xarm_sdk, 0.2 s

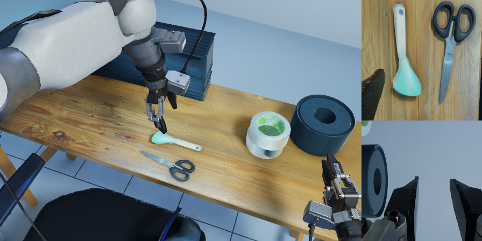R 603 -151 202, 94 34 0, 0 0 100, 27. L 626 219 154, 2 -20 -98, -100 -8 0, 79. Camera 122 -6 785, 61 24 -75, 36 -93 0
right.set_servo_cartesian([602.9, -151.3, 202.0, 90.0, 0.1, 109.9])
right.set_gripper_position(231)
left.set_servo_cartesian([626.2, 219.0, 154.2, -180.0, -11.8, -85.3])
left.set_gripper_position(671)

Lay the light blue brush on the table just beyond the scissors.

finish()
